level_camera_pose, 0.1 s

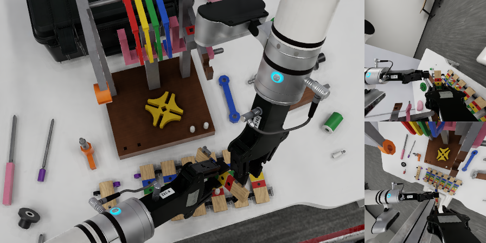R 89 642 162, -16 86 -49, 75 42 50, 22. L 49 687 165, 75 42 51, -15 86 -50, 23. Camera 822, 0 94 34, 100 0 0
R522660290484586451575542550022 L512672291575542551485586450023

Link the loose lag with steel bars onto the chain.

R522662289484586451575542551021 L512672291575542551485586451009
